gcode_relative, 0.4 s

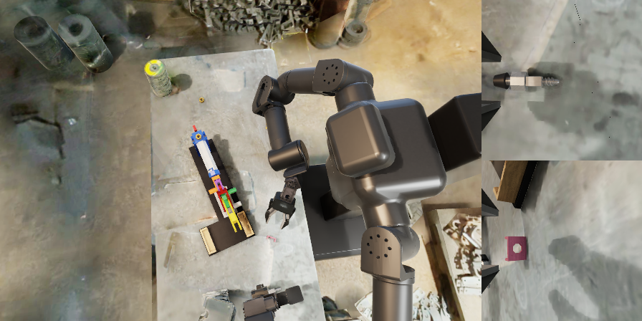R 217 102 74, 34 61 -71, -87 49 0, 49. L 300 353 79, -11 -1 -99, -15 99 0, 40. Camera 364 209 1220, -4 -31 -95, -99 12 0

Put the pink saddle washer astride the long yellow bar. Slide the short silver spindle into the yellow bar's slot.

T1 G91 G1 X2.0 Y8.7 Z-10.9 A0.1 B0.1 C-0.1 S49.6
T2 G91 G1 X0.0 Y0.0 Z0.0 A0.0 B0.0 C0.0 S40.1
